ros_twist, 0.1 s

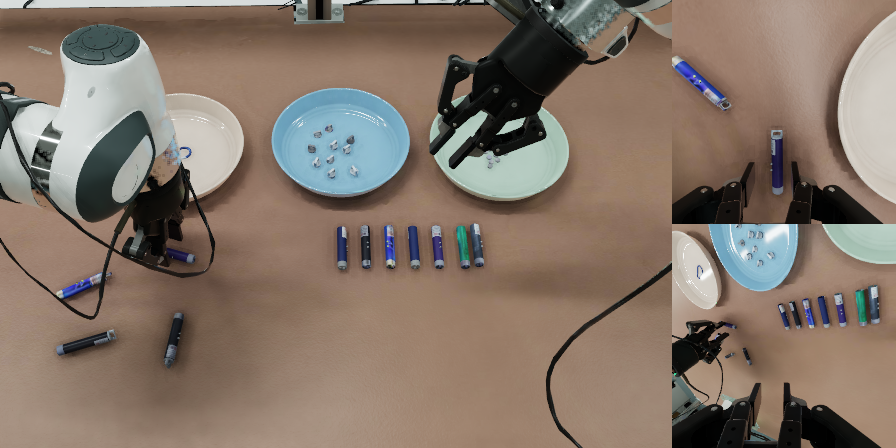R 516 -139 213, -27 59 -76, -32 -80 -50, 25. L 507 203 31, 1 3 -100, 95 -32 0, 39. Camera -8 -2 854, 55 -1 -83, -1 -100 1

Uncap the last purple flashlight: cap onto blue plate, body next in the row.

right_twist: {linear: {x: 0.000, y: 0.000, z: 0.000}, angular: {x: 0.00, y: 0.00, z: 0.00}}
right_gripper: {position: 0.026}
left_twist: {linear: {x: 0.001, y: 0.000, z: -0.018}, angular: {x: 0.00, y: 0.00, z: 0.00}}
left_gripper: {position: 0.039}
